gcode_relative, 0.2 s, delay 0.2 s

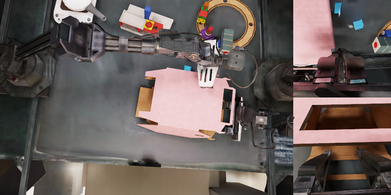R -132 -215 17, 8 91 -40, 100 -9 -2, 51. L 8 -210 102, -4 -54 -84, 100 -9 1, 0. Camera -259 20 928, 20 0 -98, 6 -100 1

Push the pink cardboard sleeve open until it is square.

T1 G91 G1 X-1.3 Y-5.4 Z11.0 A-0.2 B0.4 C-0.2 S50.4
T2 G91 G1 X20.3 Y13.4 Z0.0 A-0.5 B0.0 C0.6 S0.0
